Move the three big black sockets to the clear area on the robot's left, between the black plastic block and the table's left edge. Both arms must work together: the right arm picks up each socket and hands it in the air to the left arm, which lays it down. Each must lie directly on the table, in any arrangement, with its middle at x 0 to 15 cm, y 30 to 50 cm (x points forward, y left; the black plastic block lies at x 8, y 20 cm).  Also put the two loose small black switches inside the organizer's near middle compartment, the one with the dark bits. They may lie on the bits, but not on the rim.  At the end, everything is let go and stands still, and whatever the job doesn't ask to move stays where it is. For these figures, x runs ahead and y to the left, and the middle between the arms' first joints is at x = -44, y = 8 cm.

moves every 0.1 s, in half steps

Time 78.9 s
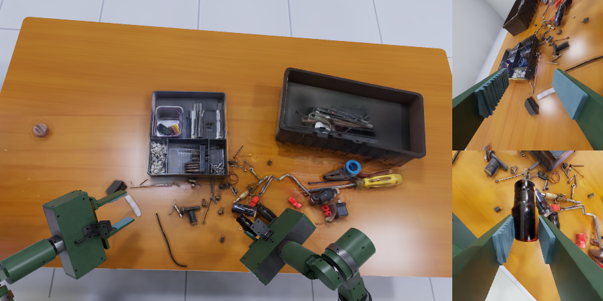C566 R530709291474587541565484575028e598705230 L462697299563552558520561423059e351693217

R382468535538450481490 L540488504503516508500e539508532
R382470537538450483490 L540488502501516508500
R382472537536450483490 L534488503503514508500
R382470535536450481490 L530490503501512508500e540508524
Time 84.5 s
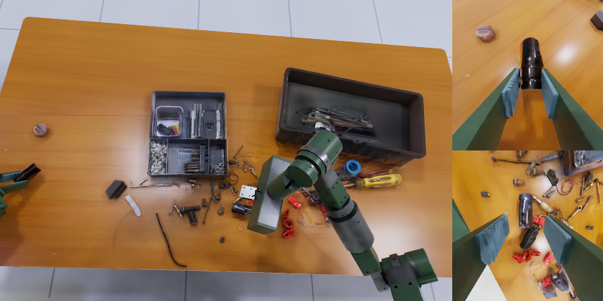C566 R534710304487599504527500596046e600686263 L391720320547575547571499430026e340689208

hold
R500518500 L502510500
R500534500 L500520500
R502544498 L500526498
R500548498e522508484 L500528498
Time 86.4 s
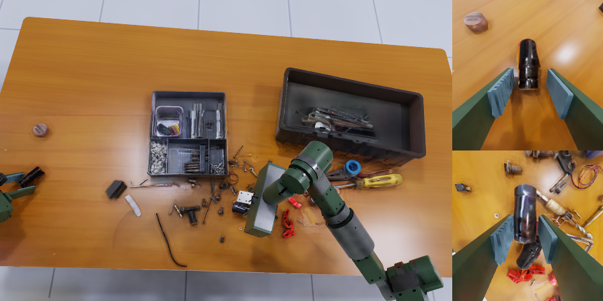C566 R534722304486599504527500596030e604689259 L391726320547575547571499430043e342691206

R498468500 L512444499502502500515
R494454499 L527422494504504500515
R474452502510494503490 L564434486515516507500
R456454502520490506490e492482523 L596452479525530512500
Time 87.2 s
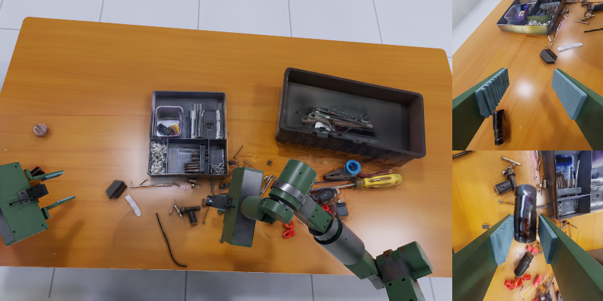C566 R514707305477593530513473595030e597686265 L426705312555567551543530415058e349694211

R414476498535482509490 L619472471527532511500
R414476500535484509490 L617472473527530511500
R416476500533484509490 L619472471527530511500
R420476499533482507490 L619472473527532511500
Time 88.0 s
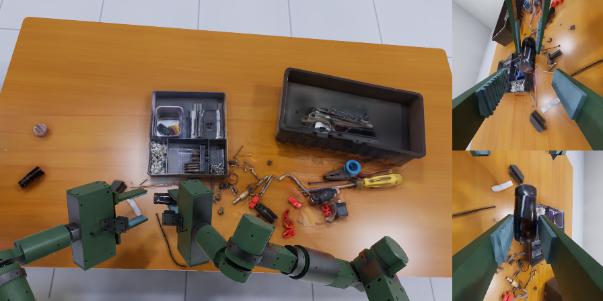C566 R485699305459571558500437577030e588688264 L471695300567557548502563422058e368699221

R490496499e491508491 L518494496504504502500
L506498499
hold
hold
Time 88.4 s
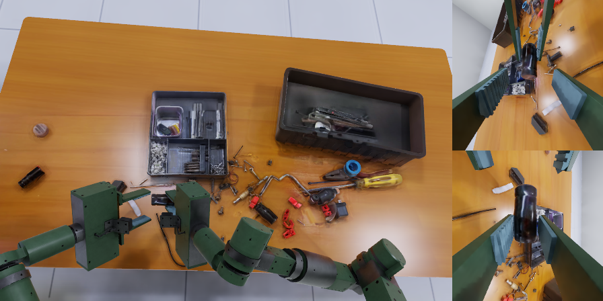C566 R484699304459570558499436577030e587689263 L472695300567557548500564423058e369699222

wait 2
L509508509
L520516518
L524518520
L524518520
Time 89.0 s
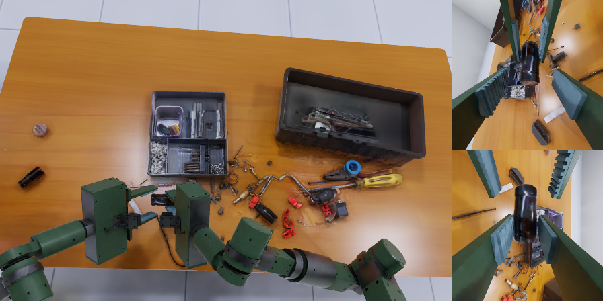C566 R484699304459570558499436577030e587689263 L476698303567557548500564423058e372700223

L515510511500500500460e524508496
L504500502500500500460e515508491
L500498500500500500460
L500500500500500500471
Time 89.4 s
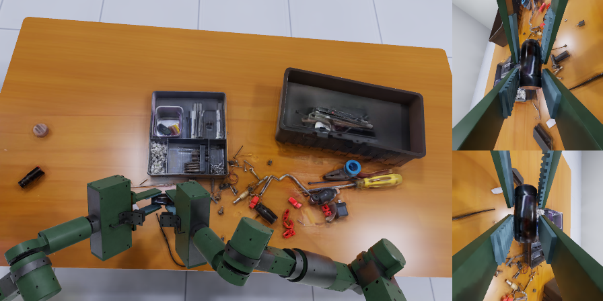C566 R484699305459570558500436577030e587689263 L477699305566558548500564423030e375700223

L500500500500500500471
L500500500500500500471
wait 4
R500502500500500500527
R500500500500500500527
R500500500500500500520
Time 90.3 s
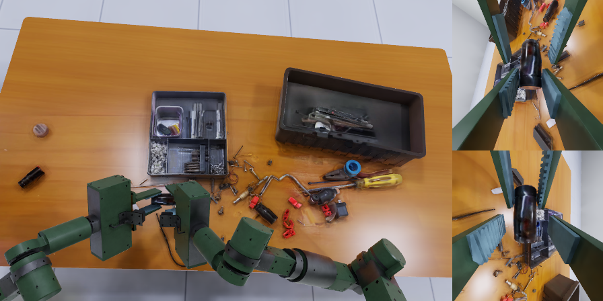C566 R484699305458570558500436577056e587689263 L477699305566558548500564423030e375700223

hold
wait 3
R512500501496504502500 L484500499496496498490
R524500500492508501500 L468500499492492495490
R550502499486514505483 L432504502485482493490
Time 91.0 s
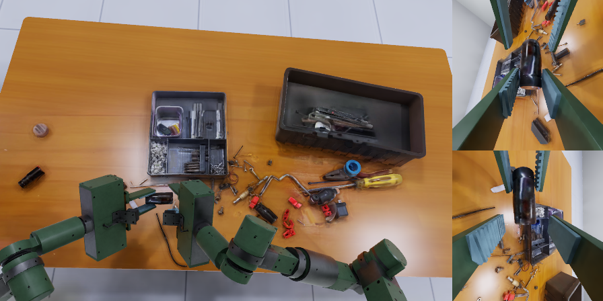C566 R488698305459571557504439579051e589689262 L472699305565558549506560420030e372701221

R574506499481520508483 L401508503477472492490
R595514497473530510493 L385516505471468489490
R605520494467536511500 L377518509469466487490
R607522492467536513500 L373520508469464489490
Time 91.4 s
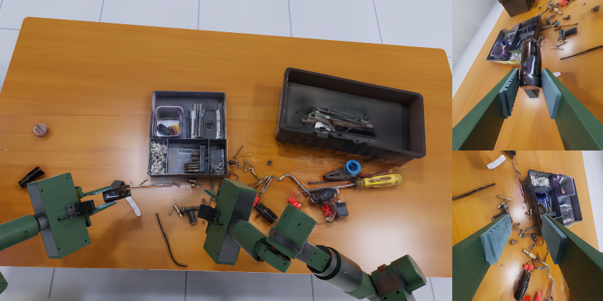C566 R505700304465578551524455586041e598692257 L450701306559563551528543414030e364701214

R609524492469534513500e555522447 L375518511469464489490
R609524492469534511500 L372518512469466487490
R609526490467534511500 L373518510469466487490
R605526492465536513500 L375524509467462487490
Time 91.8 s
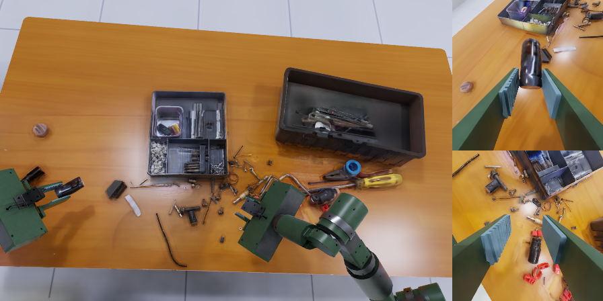C566 R531705302469587538553483583040e611695246 L419705309551570550558515420030e353697208

R603528491465540513500 L375526511467460487490
R581530491477526510500 L409546508479476492490
R561532494487514505500 L439566504488488495490
R534528499494506501500 L472558499494494497490
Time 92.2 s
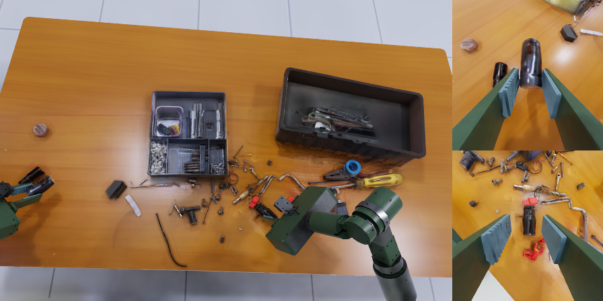C566 R547712301469591529567499574040e619696237 L401716310547574548571500430030e348696203

R510526499 L494542499
R502516498 L500520500
L500506498
hold
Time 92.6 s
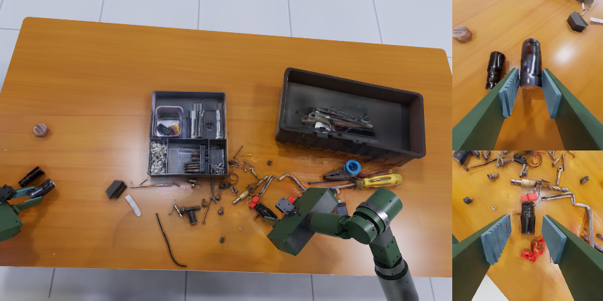C566 R547714300469591528568500574040e621697234 L401720310547575547571500430030e349697201

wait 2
R502516500 L500508500
R504534500 L500518500
R506546499 L500524500
R506550499 L500526500
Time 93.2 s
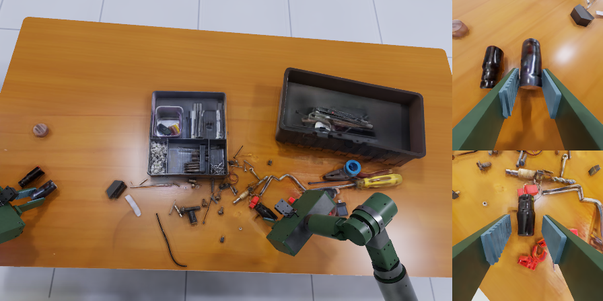C566 R548721301469590529568500574040e622698230 L401724310547575547571500430030e350697199

R504542498 L500520500
R500530498 L500516500
R500516500500502500460 L500508500500500500514
R500504500500502500460 L500502500500500500514
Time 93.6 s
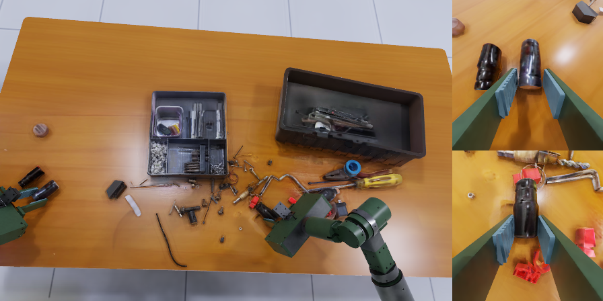C566 R549727301469591529568500573028e623698227 L401725311547574548571500430039e350698199

R500500500500500500473 L500502498500500500509
R500500500500500500473
R500500500500500500473
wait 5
R500486500 L500484500
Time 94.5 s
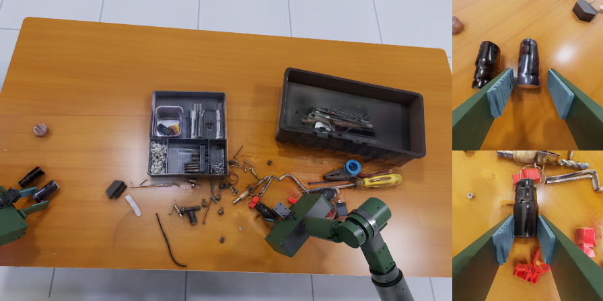C566 R549727301469591529568500573028e623698227 L401726310547574548571500430044e350698199

R500472500 L500468500
R494444501 L516442499502504500514
R486418503 L530422497506508503514
R449428505514484495490 L571432494519520508500
